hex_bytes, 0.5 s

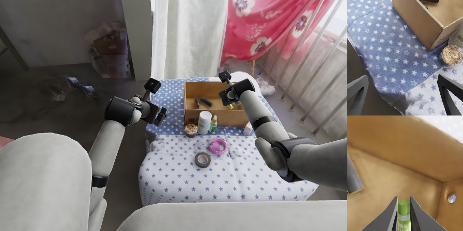R 259 532 648, 0 74 68, 92 -26 29, 14. L -65 462 479, 40 67 62, 83 2 -56, 89. Base. Camera 597, 0 71 70, 100 -1 0

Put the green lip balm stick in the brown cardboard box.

75C7CB8BE8067F8804E9F800800800800800800028800800800
